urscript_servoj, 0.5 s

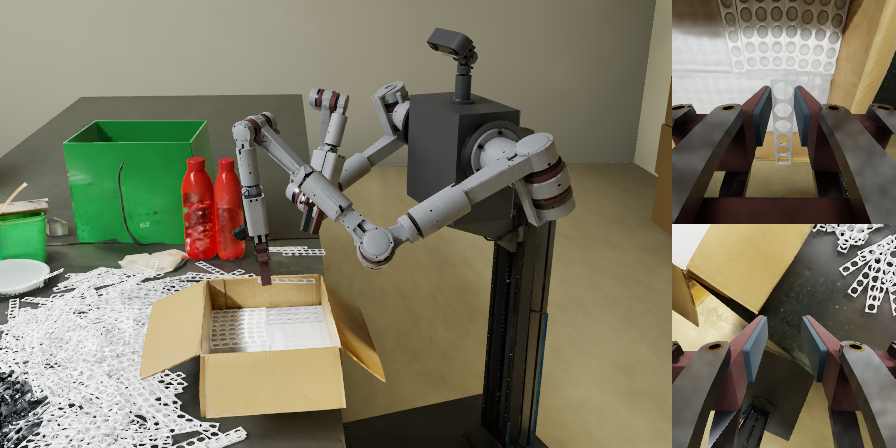R joints 157 -107 -115 -101 28 140 34, 397 -11 182, 35 22 -91, 37 -93 -8, 31. L joints -153 -92 129 -76 -47 130 -41, 571 212 171, -10 3 -99, -20 -98 -1, 20. Camera 941 1678 839, -32 -88 -34, -94 34 0
servoj([2.7399, -1.8690, -2.0073, -1.7697, 0.4843, 2.4394, 0.5917]) # right
rq_move(153) # right
servoj([-2.6787, -1.6124, 2.2588, -1.3298, -0.8187, 2.2758, -0.7162]) # left
rq_move(190) # left

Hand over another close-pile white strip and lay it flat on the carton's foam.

servoj([2.7363, -1.8597, -2.0082, -1.7717, 0.4920, 2.4430, 0.6102]) # right
rq_move(150) # right
servoj([-2.6774, -1.5950, 2.2412, -1.3146, -0.8246, 2.2777, -0.6621]) # left
rq_move(196) # left
